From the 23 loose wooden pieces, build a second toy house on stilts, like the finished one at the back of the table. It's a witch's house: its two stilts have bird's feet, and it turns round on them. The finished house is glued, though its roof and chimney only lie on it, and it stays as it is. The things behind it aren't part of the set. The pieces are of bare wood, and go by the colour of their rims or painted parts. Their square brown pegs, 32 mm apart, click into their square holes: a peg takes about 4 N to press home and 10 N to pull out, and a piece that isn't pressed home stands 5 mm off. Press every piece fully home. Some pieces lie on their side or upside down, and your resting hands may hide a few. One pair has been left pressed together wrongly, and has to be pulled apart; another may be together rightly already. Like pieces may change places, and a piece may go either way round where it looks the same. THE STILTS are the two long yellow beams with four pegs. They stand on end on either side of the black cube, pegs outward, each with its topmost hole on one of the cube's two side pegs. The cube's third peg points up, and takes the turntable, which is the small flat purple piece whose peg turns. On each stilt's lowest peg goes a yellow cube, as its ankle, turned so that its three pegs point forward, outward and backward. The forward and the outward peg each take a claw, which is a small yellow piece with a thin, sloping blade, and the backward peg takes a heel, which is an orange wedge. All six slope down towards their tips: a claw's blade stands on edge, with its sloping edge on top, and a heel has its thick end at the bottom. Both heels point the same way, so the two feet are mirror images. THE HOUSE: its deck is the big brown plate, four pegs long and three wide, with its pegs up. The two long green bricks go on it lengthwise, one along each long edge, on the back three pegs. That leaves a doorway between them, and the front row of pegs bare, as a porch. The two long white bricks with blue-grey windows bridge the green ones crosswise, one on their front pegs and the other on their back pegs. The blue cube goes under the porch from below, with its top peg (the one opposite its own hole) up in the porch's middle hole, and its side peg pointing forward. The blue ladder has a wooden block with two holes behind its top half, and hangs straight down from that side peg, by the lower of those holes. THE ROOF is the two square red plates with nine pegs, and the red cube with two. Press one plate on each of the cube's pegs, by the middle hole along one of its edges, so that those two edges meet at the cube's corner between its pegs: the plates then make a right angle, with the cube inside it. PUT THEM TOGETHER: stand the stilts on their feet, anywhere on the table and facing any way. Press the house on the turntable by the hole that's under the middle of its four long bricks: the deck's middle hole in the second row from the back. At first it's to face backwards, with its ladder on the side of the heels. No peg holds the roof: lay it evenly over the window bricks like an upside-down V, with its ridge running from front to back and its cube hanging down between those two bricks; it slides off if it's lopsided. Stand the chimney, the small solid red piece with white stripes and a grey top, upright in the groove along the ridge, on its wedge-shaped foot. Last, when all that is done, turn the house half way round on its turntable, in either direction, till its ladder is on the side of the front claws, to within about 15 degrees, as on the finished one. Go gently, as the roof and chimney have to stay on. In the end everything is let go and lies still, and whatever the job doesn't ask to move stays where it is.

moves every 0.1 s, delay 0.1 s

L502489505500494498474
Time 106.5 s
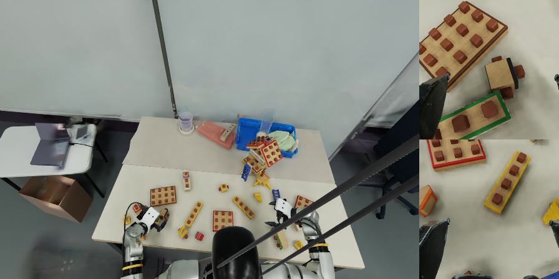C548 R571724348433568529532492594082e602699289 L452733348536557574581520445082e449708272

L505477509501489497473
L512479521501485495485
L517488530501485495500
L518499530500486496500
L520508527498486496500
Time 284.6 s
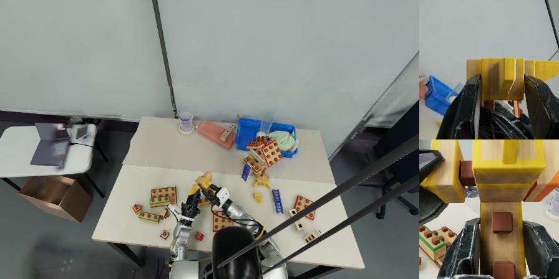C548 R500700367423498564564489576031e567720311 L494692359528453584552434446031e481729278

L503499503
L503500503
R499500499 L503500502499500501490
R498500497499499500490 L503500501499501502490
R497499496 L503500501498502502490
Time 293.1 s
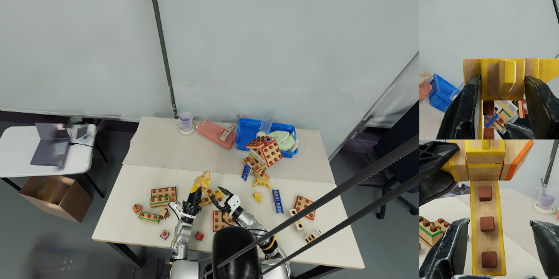C548 R511700361426497567567489573050e576722301 L495691361528456585553433448031e481729280

R516505475498496499500 L493504496496502496490
R510501480499496500500 L495495482493501492490
R505500485499496500500 L501485473494502491490
R502503488499496500500 L502485480497502493490
R501504489498496500500 L504486492496502493490
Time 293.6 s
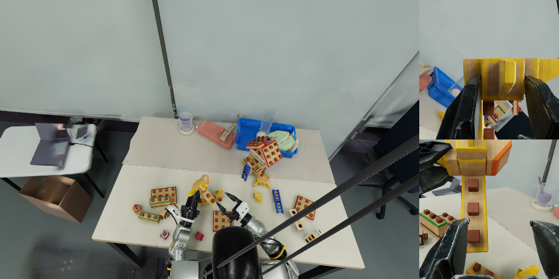C548 R519700354426497567567488574050e582721294 L493691357526460588548426452031e480729276

R500504490498497500500 L506487501495502493490
R500505490498497500500 L507487504495502493490
R499505490498497500500 L506490503495502495490
R499505492498497499500e508495496 L505494502496502496490
R497505493498497499500e507495499 L505496503497502497490
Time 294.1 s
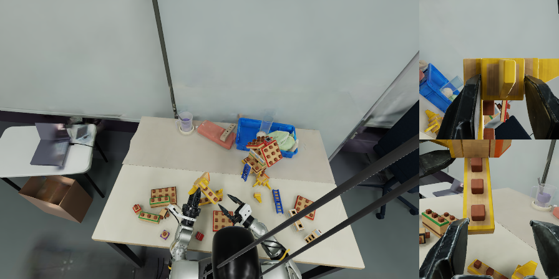C548 R521700352426496567567488574050e584721291 L495686357523463590541420457031e481729279

R496505494497496500500 L504498505498501497490
R494505494497496500500 L504498507498501497490
R495506495497496499500 L504498508497501497490e497500510
R495507495497497499500 L503500507497501498490e495499508
R495506496497497499500 L503501504
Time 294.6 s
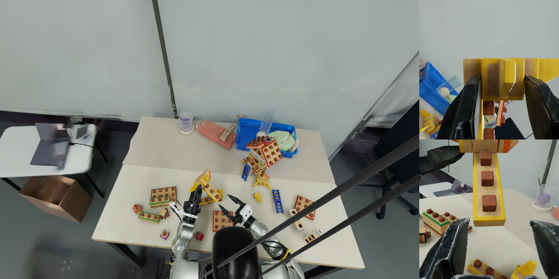C548 R521700351425496566566488574050e585720291 L496684359522465591538417459031e481729282

R497504498 L501502502
R499502498 L501502501
L501501501
L502501501
L501501501
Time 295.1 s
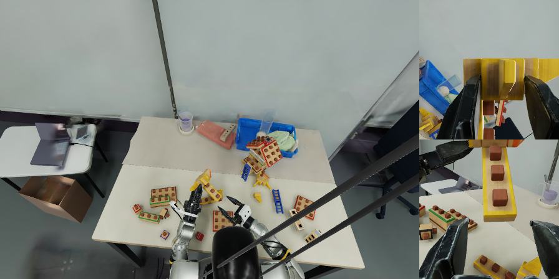C548 R520701351423498564564489576050e585720291 L496684360522466591537416459031e480729283

hold
hold
hold
hold
R494497506501499501500
R489493511502497501500
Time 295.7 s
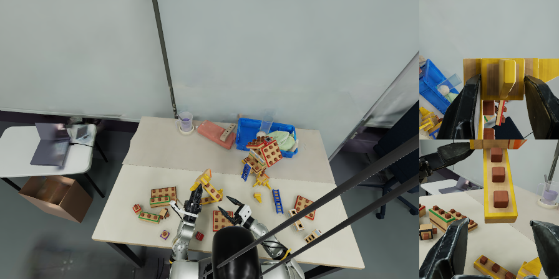C548 R520701351423498564564489576050e585720291 L496684360523466591537416460031e480729283

R490495510
R490500509
R490501509
R489500510
R493501507
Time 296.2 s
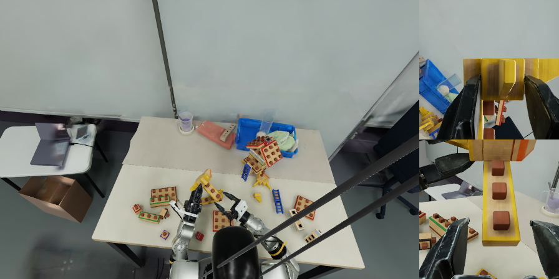C548 R515698354421496562562489578050e582720297 L496684360523466591537416460031e480729283

R494501506
R494500506
R493500507
R495500505
R495500505
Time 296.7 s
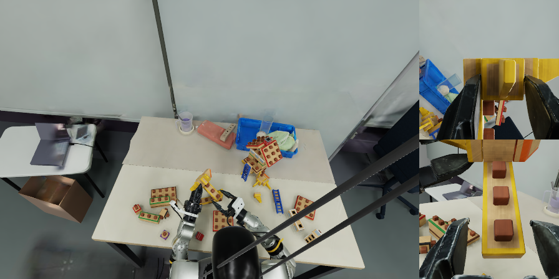C548 R513699356421496561561490578050e580720300 L496684360523466591537416460031e480729283

R494500506
R495500505
R497500504
R498499502501500500460
R498499502501500500460
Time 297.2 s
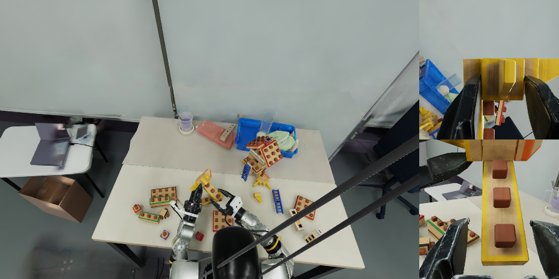C548 R511699358421497562562490578043e579720302 L496684360523466591537416460031e480729283

R499499502502500500464
R499498501502500500470
R499499501501500500470
R499499501501500500470
R500499500
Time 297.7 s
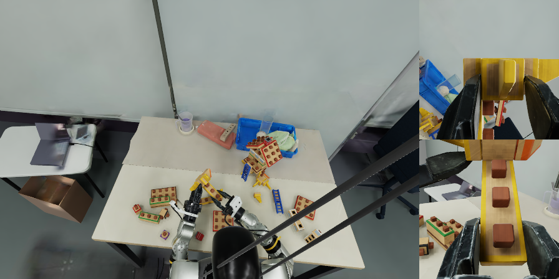C548 R511699358421496561562489578031e578720302 L496684360522466591537416460031e480729283

hold
hold
hold
L501501500500500500520
L501502501499501501520
L497507490499500501533
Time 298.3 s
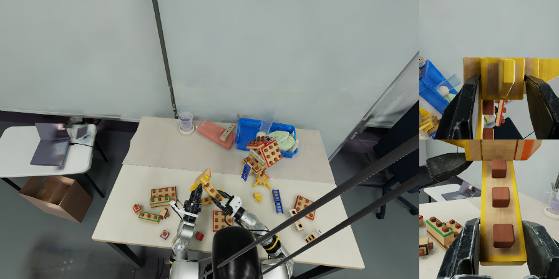C548 R511699358421496562562489578031e578720302 L496684360523466591537416459040e480729282

L491511481499499500520
L487513480502501507510
L485511486505503515500
L483514493504504520500
L480517497502504520500
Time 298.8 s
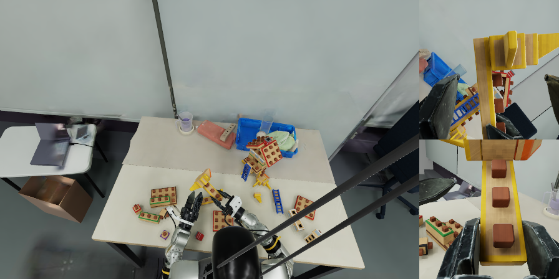C548 R511699358421496562562488578031e578720302 L494690353532468589546423456066e474727274

L479518498502504521500
L478518499502504521500
L477519500501504522500
L476519500500504522500
L475520500499503522500
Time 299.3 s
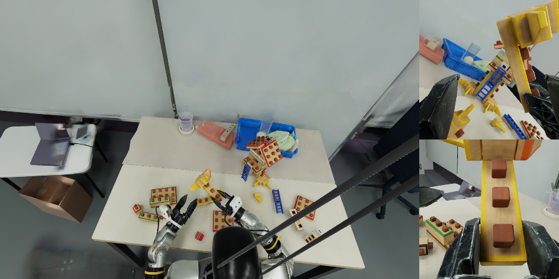C548 R511699358421496562562488578031e578720302 L488698352551479584562441448066e461720271

L475519500499504522500
L475519501498504522500
L474520501497504523500
L474519501496504522500
L474519501496504523500
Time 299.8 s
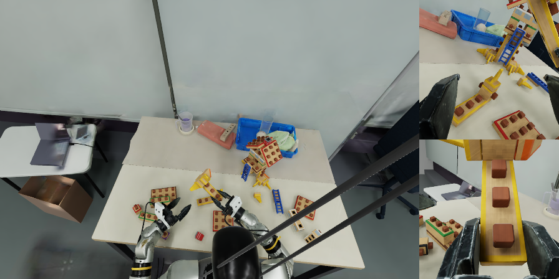C548 R511699358421496562562488578031e578720302 L481707351564501577571460442066e452712272

L473519501495503522500
L473518501494503522500
L472519501493503522500
L473519501492503522500
L473520501491502521500
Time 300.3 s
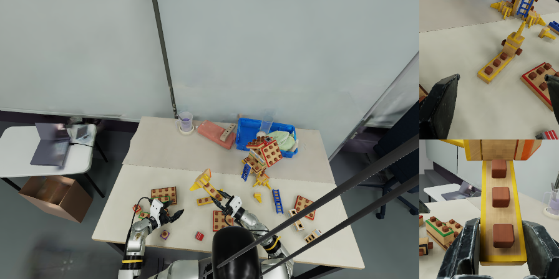C548 R511699358421496562562488578031e578720302 L473716350566530568575477438066e445702275

L473518501492502521500
L473518501491501521500
L472518502490500521500
L472518502489499521500
L472519502488498520500
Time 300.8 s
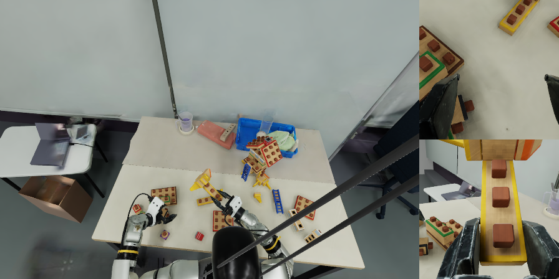C548 R511699358421496562562488578031e578720302 L464725349557560556576488436066e442694279

L479511502493498514500
L480510502494496512500
L480509503495496511500
L479507504495496512500
L482505504496496510500
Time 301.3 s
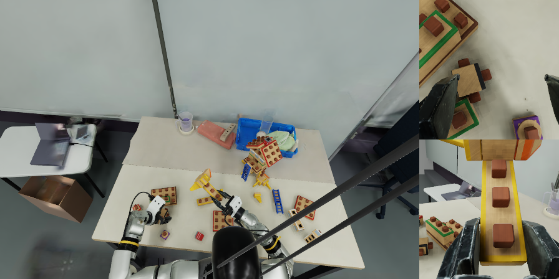C548 R511699358421496562562488578031e578720302 L459732348544577546578493438066e441689284

L484504504497496509500
L485502505498497508500
L484501505499497508500
L484501504499496508500
L484500504499496508500
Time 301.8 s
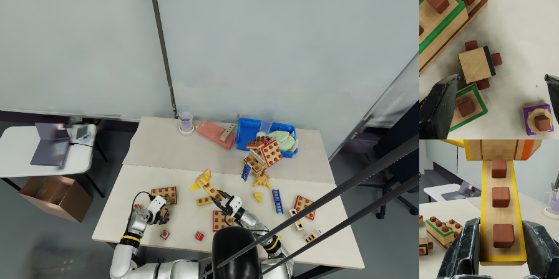C548 R511699358421496562562488578031e578720302 L456736348536584540580495440066e441688287

L486499505500497507500
L488496506502498505500
L490495506503498503500
L491493507503498503500
L491493507503498503500
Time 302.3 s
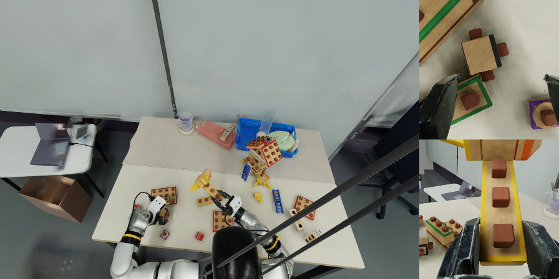C548 R511699358421496562562488578031e578720302 L454738347532587537581496441066e441688288

L491493507503498503500
L491493507504498503500
L493493507504499502500
L496494505503499501500
L498497503
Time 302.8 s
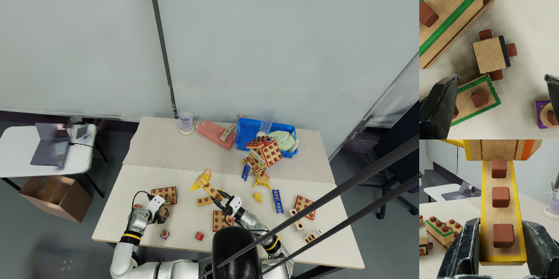C548 R511699358421496562562488578031e578720302 L452737348529587540582499442066e441688289

hold
hold
hold
L502508502
L505516505
L506522506
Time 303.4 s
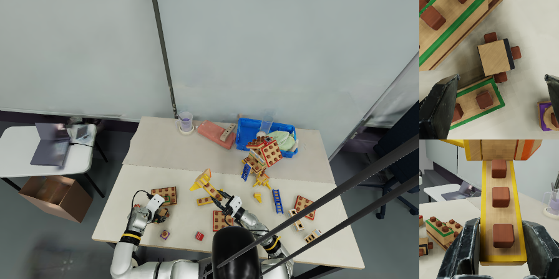C548 R511699358421496562562488578031e578720302 L452737350529586541582500443066e441688289

L505522505
L504519503499499500500
L503513502
L504511501
L504509502
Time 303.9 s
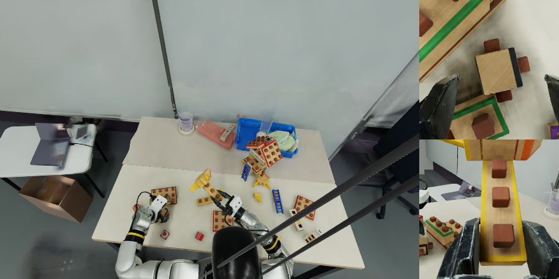C548 R511699358421496562562488578031e578720302 L454744352528586542583500444066e442694292

L505510503
L504508502
L503509502
L504509502
L504507502
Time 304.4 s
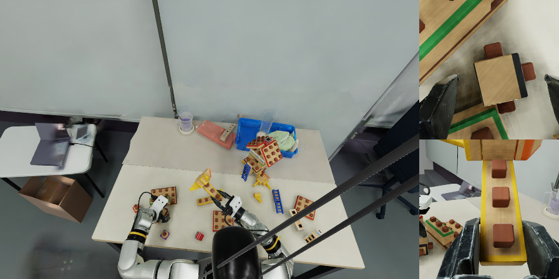C548 R511699358421496562562488578031e578720302 L454747353528587542583500445066e443696293

L503504500
L503503500
L503502500499501500460
L503502500499501500460
L503502499499501500460
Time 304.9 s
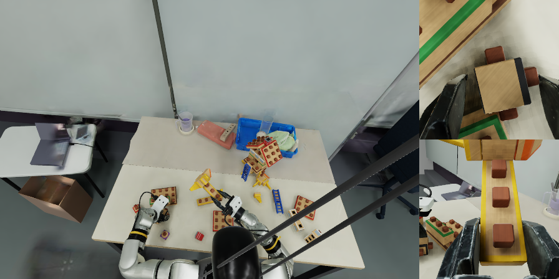C548 R511699358421496562562488578031e578720302 L455748354528587542583500444049e444696294

L503503498499501500460
L503502498499501499460
L502502498499501499460
L502502499
L502502499
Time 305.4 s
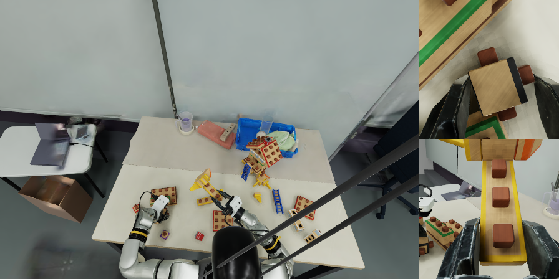C548 R511699358421496562562488578031e578720302 L455748354528587541583500444046e444696294

L502502499
L502502498
L502502498
L502502498
L502502499
L502502499
L502502499500500500514
L501502499500500500512
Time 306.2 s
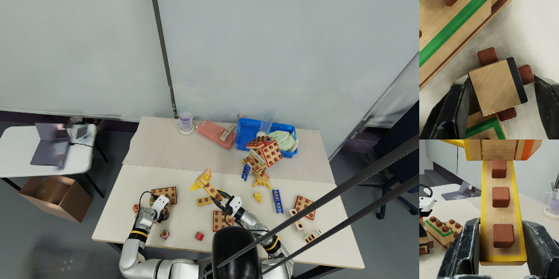C548 R511699358421496562562488578031e578720302 L455748354528587541583500444046e444696294

L502502498500500500509
L499497502
L499496502
L498497502
L497490499
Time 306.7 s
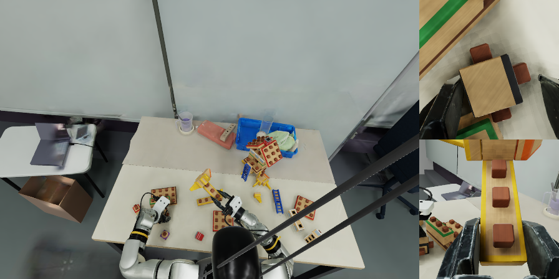C548 R511699358421496562562488578031e578720302 L455749353528587540583499444056e444696293

L495485496
L494478493
L496475491
L496474491
L497474492
